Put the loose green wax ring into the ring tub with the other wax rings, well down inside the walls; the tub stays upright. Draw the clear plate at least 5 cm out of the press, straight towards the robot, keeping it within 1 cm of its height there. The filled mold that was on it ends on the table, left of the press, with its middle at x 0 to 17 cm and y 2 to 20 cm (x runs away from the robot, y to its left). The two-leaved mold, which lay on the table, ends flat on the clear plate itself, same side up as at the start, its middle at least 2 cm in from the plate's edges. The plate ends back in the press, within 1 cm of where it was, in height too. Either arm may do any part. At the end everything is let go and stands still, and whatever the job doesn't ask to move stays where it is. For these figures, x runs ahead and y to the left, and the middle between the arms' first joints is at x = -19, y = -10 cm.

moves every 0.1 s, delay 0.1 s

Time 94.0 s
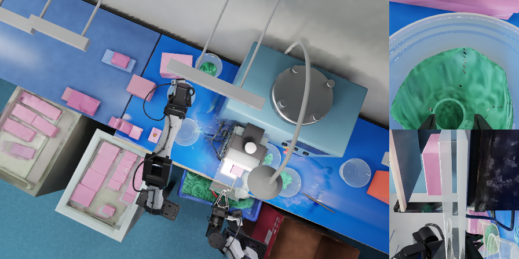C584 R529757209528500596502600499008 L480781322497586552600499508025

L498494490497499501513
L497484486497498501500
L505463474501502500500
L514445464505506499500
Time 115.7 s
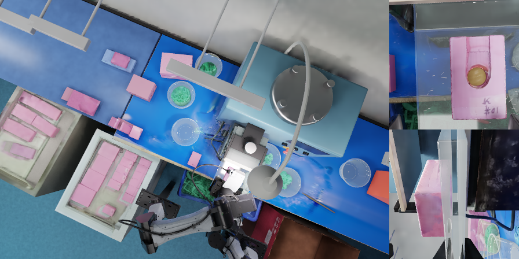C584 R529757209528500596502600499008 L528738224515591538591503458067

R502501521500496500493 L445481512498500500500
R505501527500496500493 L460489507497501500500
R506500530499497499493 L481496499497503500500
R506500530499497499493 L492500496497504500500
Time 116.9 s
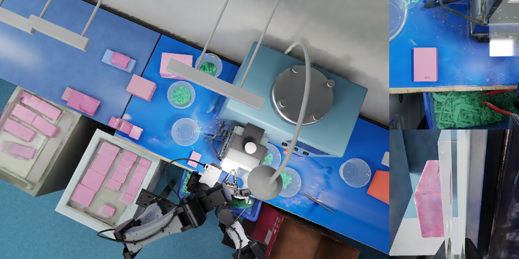C584 R539757232529501596500600499008 L509730228516591538592501460067

R502502508
R501502505
R501502503
R501502503
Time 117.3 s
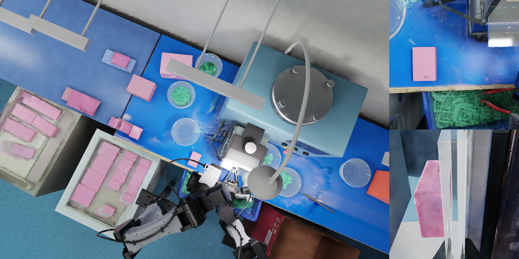C584 R540757234529501596500600499008 L509730228516591537591500459067

R501502503
R500502503
R500502502
R500502502
R500502501
R500502500
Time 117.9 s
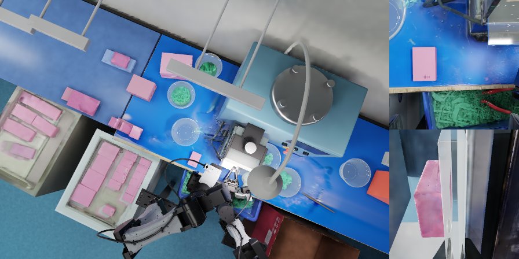C584 R540757234529501596500600499008 L509730228516591537591500459067

R500502500
hold
R500502500
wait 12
R503501499499502499529
R505501498500504499529
R504499487501505500524
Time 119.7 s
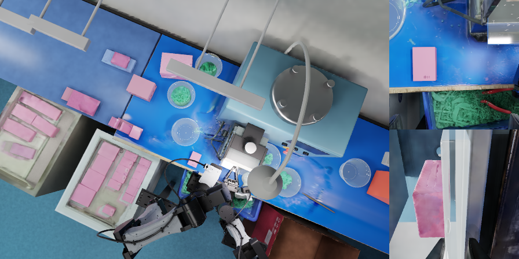C584 R540758234529502596502600497025 L509730228516591537591500459067

R502495476503507503500
R493493461504505504506
R484489451505503505505
R482486455506501506505
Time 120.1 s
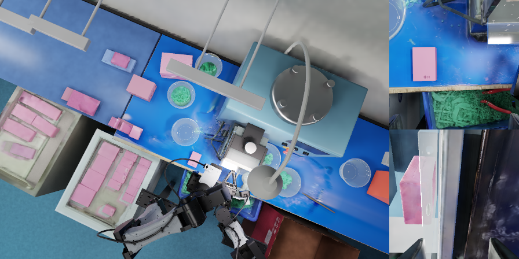C584 R538761228530505595507600493041 L509730228516591537591500459067

R486485462506500507500
R497488476506503507500
R504490485505504506500
R507491492505505506500
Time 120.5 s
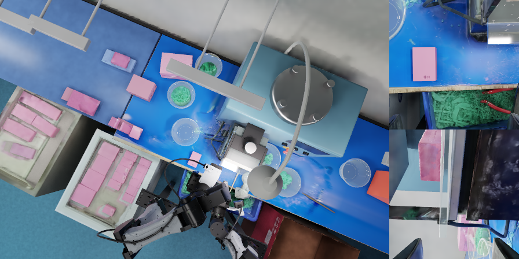C584 R531760218525503597507600495044 L509730228516591537591500459067

R507492494504504506500
R506493494504503506500
R505494495504502506500
R503493495503502506500
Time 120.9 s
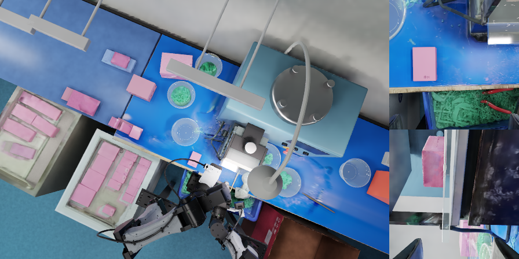C584 R532759217528502596506600496044 L509730228516591537591500459067

R501494497503501505500
R500496498502500504500
R501500500
hold
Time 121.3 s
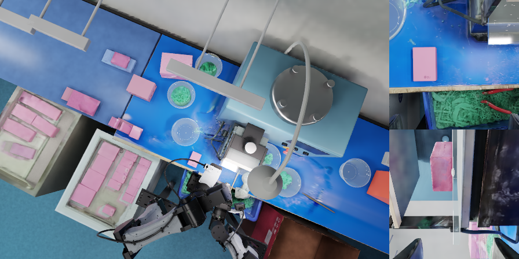C584 R533757216529500596501600499044 L509730228516591537591500459067

hold
hold
hold
hold
hold
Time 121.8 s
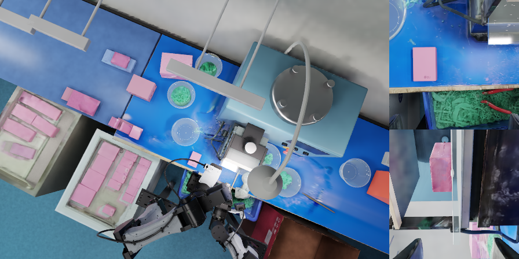C584 R533757216529501596501600499044 L509730228516591537591500459067

hold
hold
hold
hold
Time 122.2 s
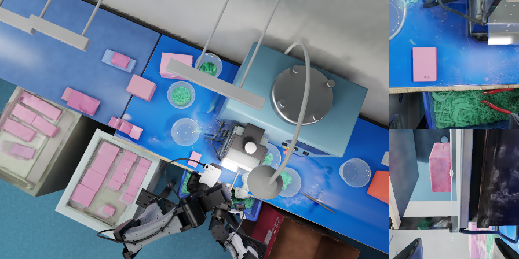C584 R533757216529501596501600499044 L509730228516591537591500459067

hold
hold
hold
hold
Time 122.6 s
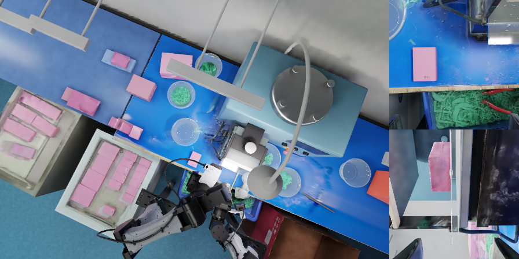C584 R533757216529501596501600499044 L509730228516591537591500459067

done
